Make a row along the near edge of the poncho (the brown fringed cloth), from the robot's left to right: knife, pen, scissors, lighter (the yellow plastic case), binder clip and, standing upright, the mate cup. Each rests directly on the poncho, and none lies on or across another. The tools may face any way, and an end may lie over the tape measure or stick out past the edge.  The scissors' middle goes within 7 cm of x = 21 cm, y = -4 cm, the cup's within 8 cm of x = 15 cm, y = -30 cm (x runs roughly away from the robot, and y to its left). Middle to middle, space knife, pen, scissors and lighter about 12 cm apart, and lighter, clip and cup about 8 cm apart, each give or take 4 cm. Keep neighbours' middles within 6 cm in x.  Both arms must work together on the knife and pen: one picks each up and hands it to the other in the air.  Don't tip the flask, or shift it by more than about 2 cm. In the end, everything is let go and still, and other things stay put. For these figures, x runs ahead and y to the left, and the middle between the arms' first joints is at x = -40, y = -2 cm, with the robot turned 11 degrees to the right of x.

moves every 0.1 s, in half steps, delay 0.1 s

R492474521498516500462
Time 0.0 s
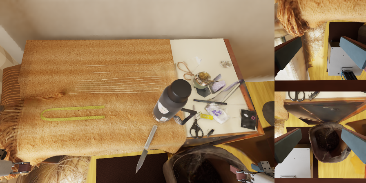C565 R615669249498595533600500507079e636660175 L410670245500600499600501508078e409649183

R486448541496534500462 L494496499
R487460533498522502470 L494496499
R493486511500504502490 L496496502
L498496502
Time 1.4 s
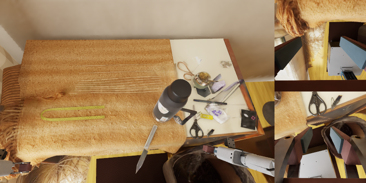C565 R579675266498598521596508474039e610654193 L410670245500600499600501508078e409649183

R303546525494518495500e383468532
R318538514501516492500e389464524
R339528508505514490500e400462519
R369520502507512489500e416464515
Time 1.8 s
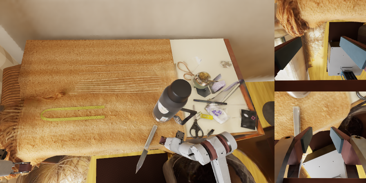C565 R546683271504598520592504462039e591649198 L410670245500600499600501508078e409649183

R406512500507508491500e437470508
R446506497505504494500e464482503
R478500498e486492501
hold
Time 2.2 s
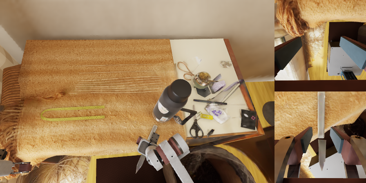C565 R528685271511597523590500457039e579644199 L410670245500600499600501508078e409649183

hold
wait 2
R500512500
R502524502
R502522502500502500500
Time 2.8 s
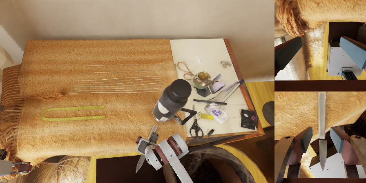C565 R528686271511597524590501457039e579644200 L410670245500600499600501508078e409649183

R502524500e517502508
R500528500e521502510
R506522501
R502508500500500498461
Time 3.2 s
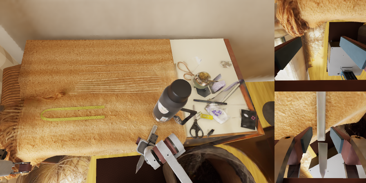C565 R529692271511597523590500456039e582645200 L410670245500600499600501508078e409649183

R500502500500500500461
R500500500500500500472
R500500500500500500483
R500500500500500500483
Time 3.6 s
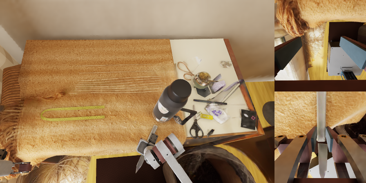C565 R529693271511597523590500456018e582644200 L410670245500600499600501508078e409649183

R500500500500500500483
R484478495
R469456489
R446442523502484500490e478454546
R433438556502466500490e478432566
R432432570502462500490
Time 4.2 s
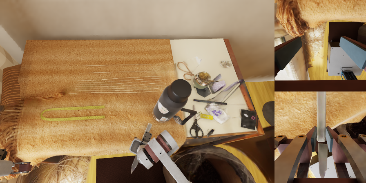C565 R519683275509596525594500467019e577636207 L410670245500600499600501508078e409649183

R430432568500462500490
R428432566500462500490
R430434566500462500490
R460460539502480500490
